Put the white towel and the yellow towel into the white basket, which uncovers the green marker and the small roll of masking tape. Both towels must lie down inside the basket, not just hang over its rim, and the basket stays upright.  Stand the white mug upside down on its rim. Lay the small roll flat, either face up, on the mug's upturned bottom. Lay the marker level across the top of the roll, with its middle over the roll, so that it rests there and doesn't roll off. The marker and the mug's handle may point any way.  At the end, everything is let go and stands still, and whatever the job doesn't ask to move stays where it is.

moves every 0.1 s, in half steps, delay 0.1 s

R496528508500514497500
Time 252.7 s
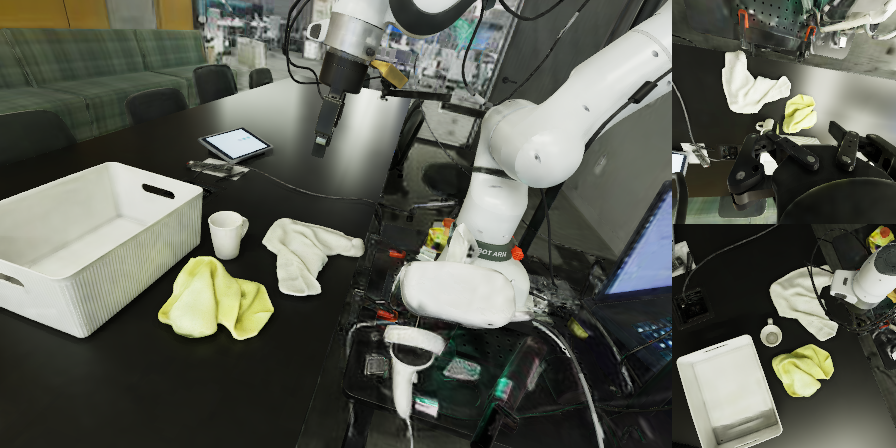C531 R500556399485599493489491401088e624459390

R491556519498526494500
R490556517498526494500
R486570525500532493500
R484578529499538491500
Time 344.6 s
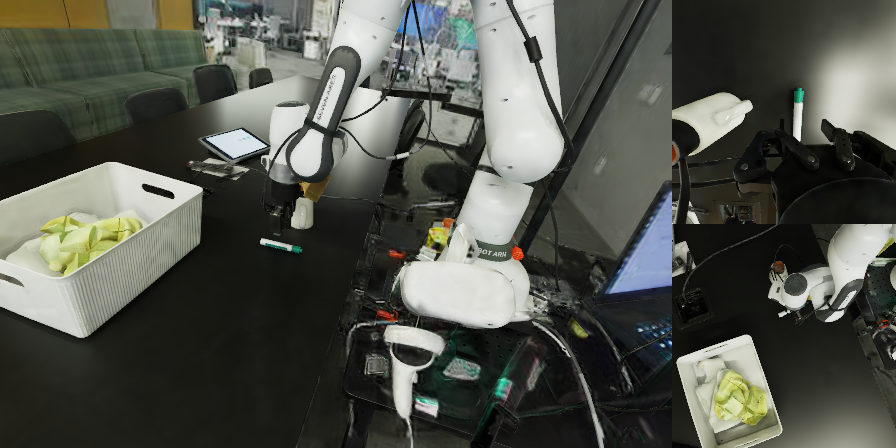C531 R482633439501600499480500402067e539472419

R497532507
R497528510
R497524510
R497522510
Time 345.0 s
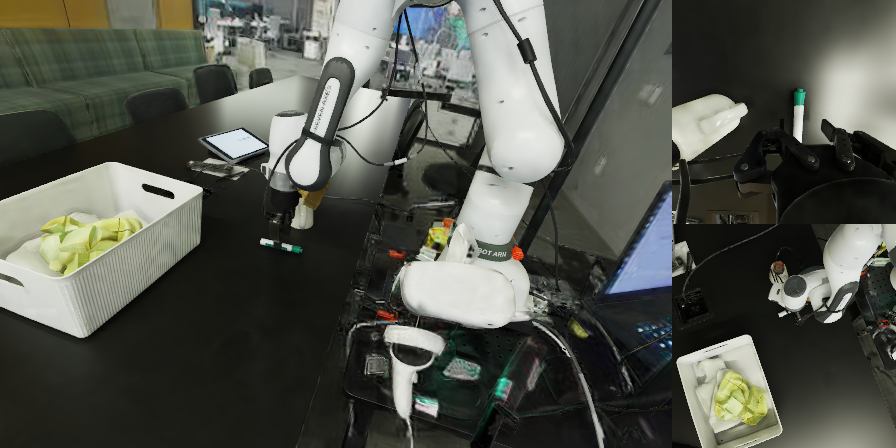C531 R481637439501600499479499402067e536476421

R499522508
R499522508
R499518508
R499512508
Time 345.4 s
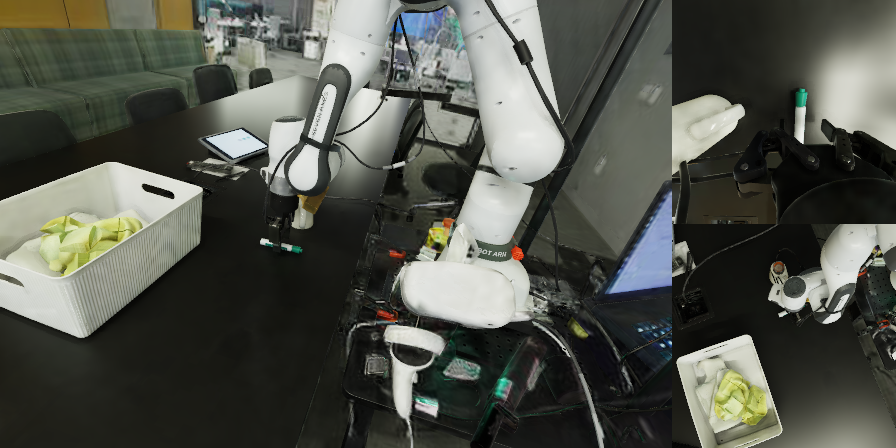C531 R481640439501600499479499402067e534478421

R500506507
R500502507
R500500507
R501500504
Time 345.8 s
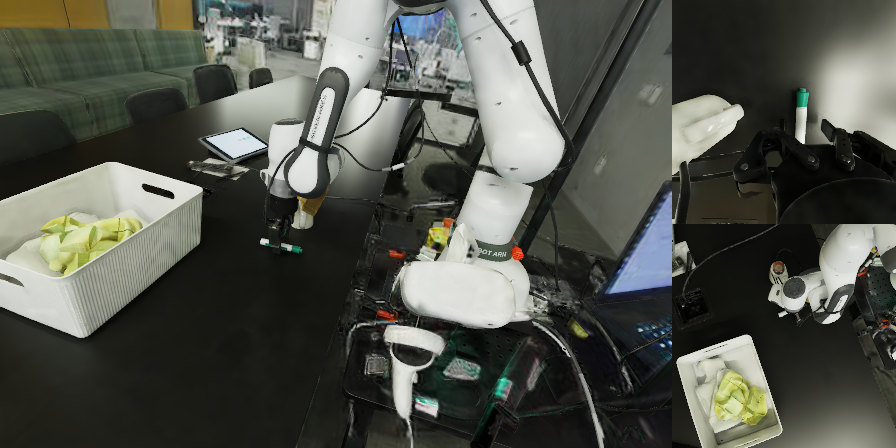C531 R481641439500600499479500402067e533479421

hold
hold
hold
hold
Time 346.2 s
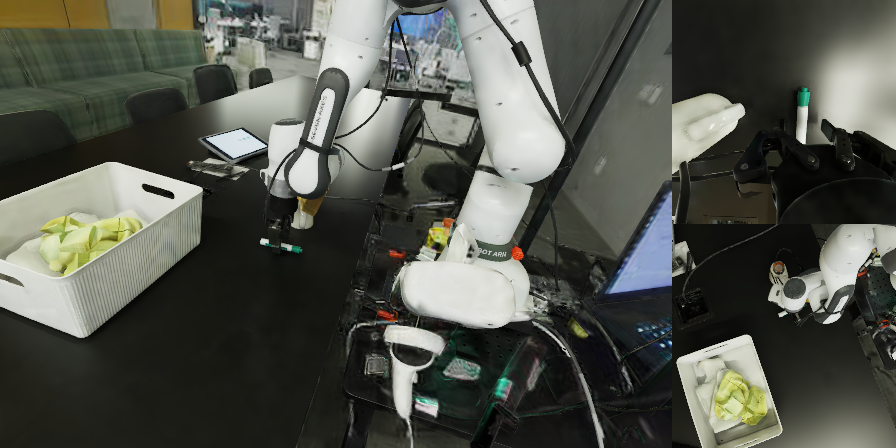C531 R481641439500600500480500402067e533479421

hold
hold
hold
R500498500498498501460
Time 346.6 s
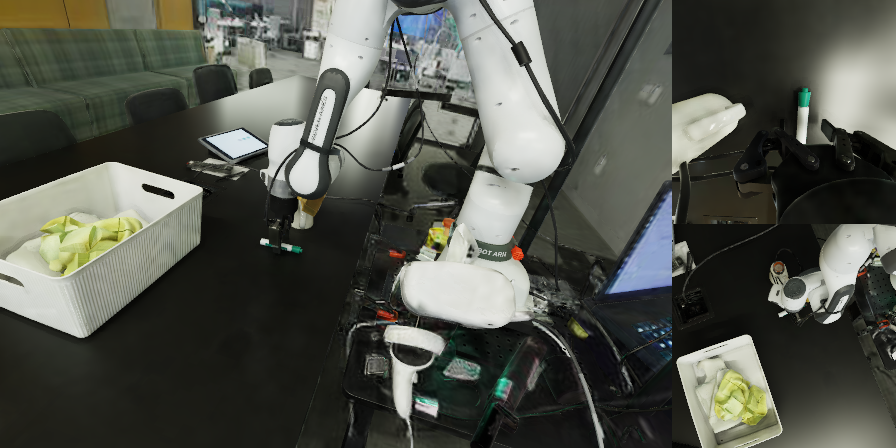C531 R481641440500600500480501402067e533479421

R500498500498498501460
R500498500498498501460
R503500500498500501460
R503500500498500501460
